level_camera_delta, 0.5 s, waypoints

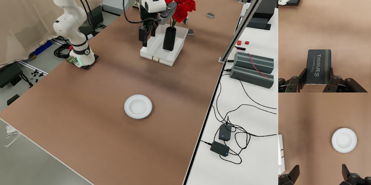R 37 446 622, 2 100 -2, -48 -1 -88, 88. L 82 817 1481, 20 83 52, 94 0 -35, 48. Camera 872, -2 81 58, 100 2 0

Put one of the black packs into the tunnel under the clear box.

L500494507502501499501
